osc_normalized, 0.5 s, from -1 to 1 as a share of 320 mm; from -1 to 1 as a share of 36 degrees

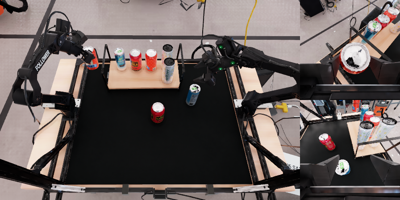R 121 -179 199, 10 76 -64, 99 -15 -2, 79. L 249 352 197, 45 -44 -78, -68 -73 2, 66. Camera -482 38 963, 51 0 -86, 0 -100 0

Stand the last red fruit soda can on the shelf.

[-0.107, -0.150, -0.108, 0.347, 0.006, 0.296, -0.99, -0.087, -0.223, 0.287, 0.000, -0.001, -0.020, -0.28]
